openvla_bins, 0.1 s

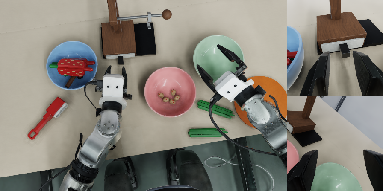R 156 -85 706, -59 -74 32, 65 -67 -36, 60. L -69 -68 793, 6 -87 49, 100 8 3, 28. Camera 816, 0 -19 -98

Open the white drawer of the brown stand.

128 128 128 128 128 128 188 126 128 127 128 126 129 91
